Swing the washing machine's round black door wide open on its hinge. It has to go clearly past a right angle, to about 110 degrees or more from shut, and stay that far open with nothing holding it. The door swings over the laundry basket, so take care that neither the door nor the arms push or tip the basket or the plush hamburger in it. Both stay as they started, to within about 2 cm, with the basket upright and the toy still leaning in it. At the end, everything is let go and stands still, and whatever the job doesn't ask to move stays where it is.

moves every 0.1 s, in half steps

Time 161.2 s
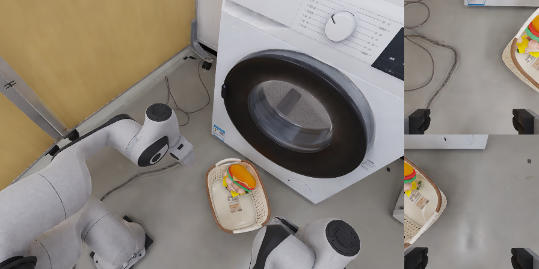C560 R569701271502600503578500437079e496618179 L469704348502600500579499439079e398618256

R506480511506502501460 L479486499500494500500
R512458518513502503460 L458472498500486500500
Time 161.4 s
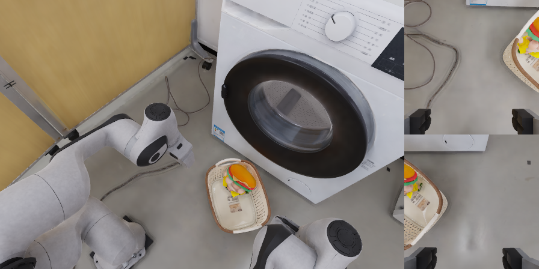C560 R569700271502600504577501437062e496618179 L468703348502600500580499440078e397619256

R521428532521504506460 L425450499500478500500
R523416535523506510460 L411440497500474500500
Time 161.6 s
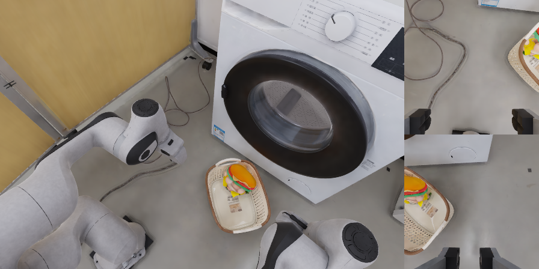C560 R572690275500599514576509435010e496618177 L459697347502600500586498449078e394623247

R525410541525506508481 L405436497500472500500
R524412542522504508500 L408436497500472500500
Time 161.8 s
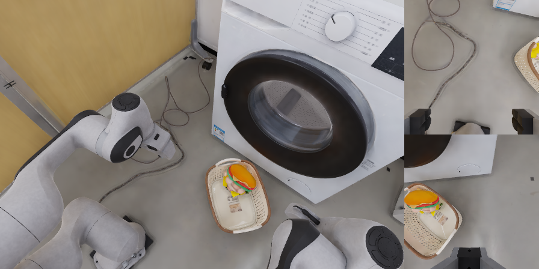C560 R575680279498597523574517435000e498618177 L449690347502600501591498459078e393628240

R525414544522504508500 L411440497500472503500
R527412543523506510500 L409440499498472501500
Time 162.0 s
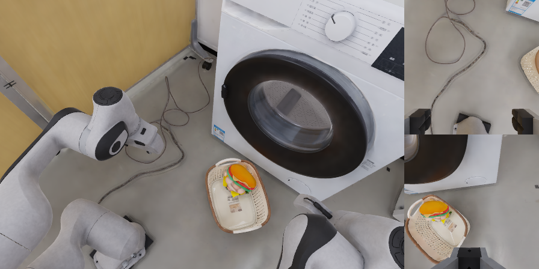C560 R577674283497596529572522435000e499618178 L442685347502600501594499466078e393631236

R528412541525506508500 L409438499498474501500
R525414541525504508500 L409438499500474500500
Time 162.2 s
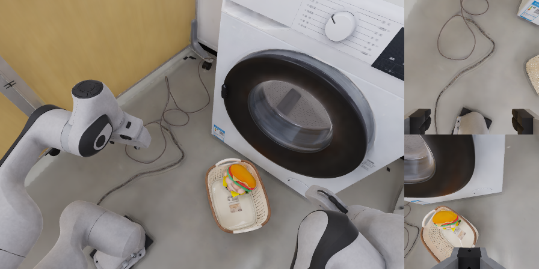C560 R581662288495591540569532436000e502617179 L430677347502600501598498479078e396633232

R525414544525504508500 L409438499500472500500
R527412543525504508500 L411438497498472501500
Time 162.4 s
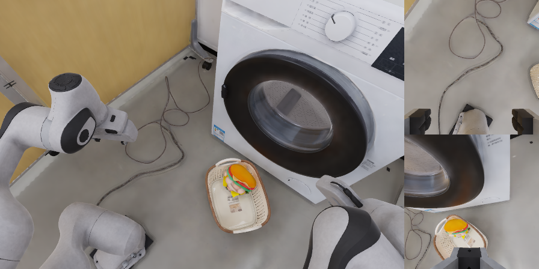C560 R583652293493587549567540438000e505616180 L420670347502600502599498489078e398634230

R528412541523506507500 L409438499498472501500
R527412543523506507500 L410438500498472501500
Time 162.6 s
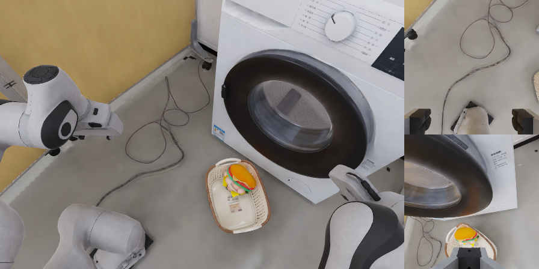C560 R586643297492582557565547440000e507615182 L410664346501600502600499500078e400634229

R528412544523506507500 L410440500498474501500
R528412544525504508500 L409438499498474501500
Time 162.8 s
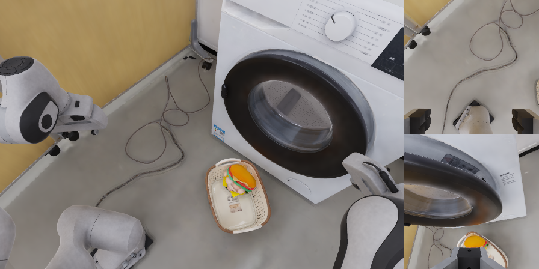C560 R589633301492576564562554443000e510614184 L401657346501600502599499510078e403632230

R529412543525504508500 L410436500500472500500
R529412543525506508500 L408438500499472498500
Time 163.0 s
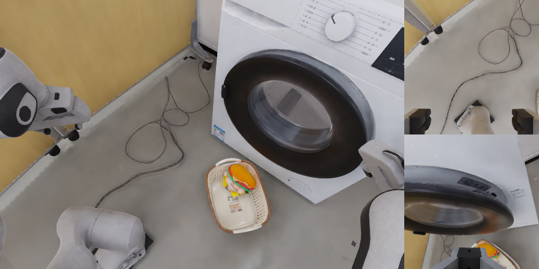C560 R592624305491570571559561448000e512613186 L391651346501600503598498521078e405630232

R527420540522506505500 L418444500497474500500
R523426538519504505500 L426448501497478500500
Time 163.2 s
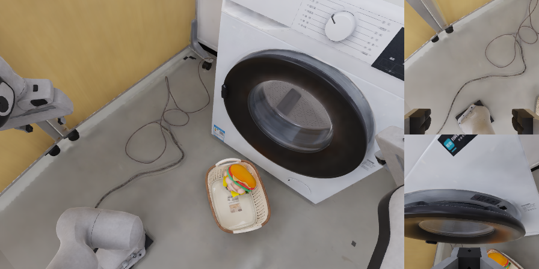C560 R594616309492564577557566451000e515613189 L383645346501600502595498530078e406628235

R518444529515504506500 L444458501498482501500
R516454523512502506500 L454468501498486501500
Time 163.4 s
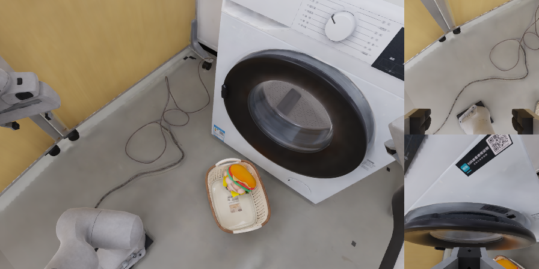C560 R596611311491560579556569454000e516612191 L378642346501600502594498535078e406626237

R507480512507500502500 L477486500498494501500
R504494505 L493496501
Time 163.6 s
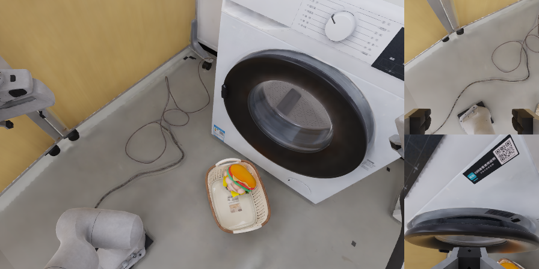C560 R597608313491558581555571456000e517612192 L375640346501600502593499537078e407625238

hold
hold
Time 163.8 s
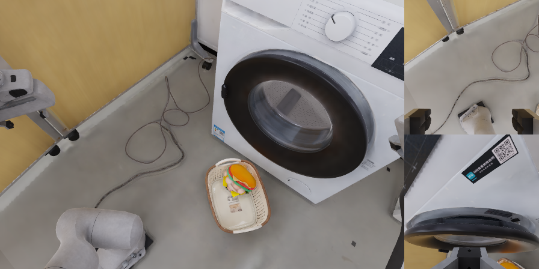C560 R597608313491558581555571456000e517612192 L375640346501600501593499537078e407625238

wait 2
R508506522
R515514544
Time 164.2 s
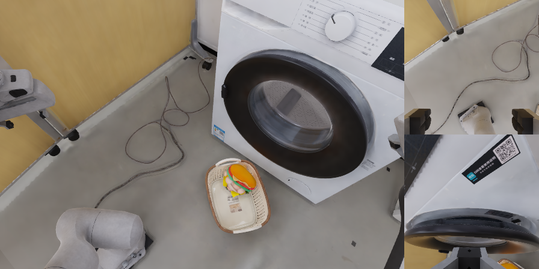C560 R597609315491558581555571456000e518612194 L375640346501600501593499537078e407625238

R520520561
R520520556
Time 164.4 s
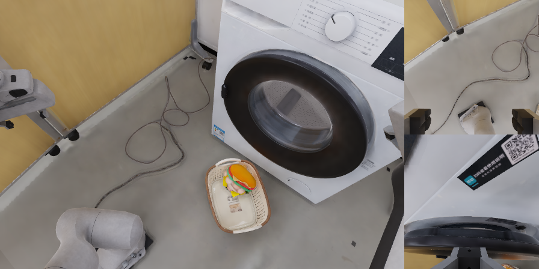C560 R599612322491558581555571456000e521611199 L375640346500600501593499537078e407625238

R513518548
R509520547
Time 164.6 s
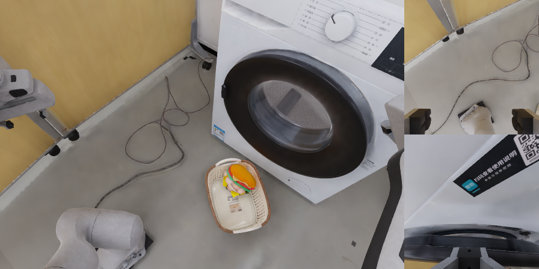C560 R600613325491558581555571456000e522611202 L375640346500600501593499537078e407625238

R505514532
R499514524
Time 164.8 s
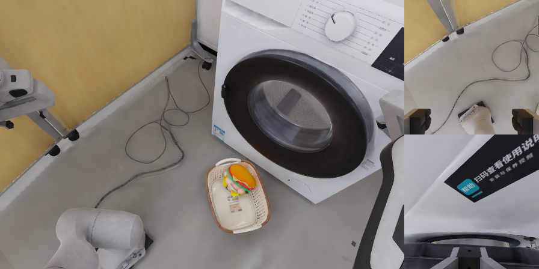C560 R601616330491558581555571456000e523611205 L375640346500600501593499537078e407625238

R494514521
R492522525
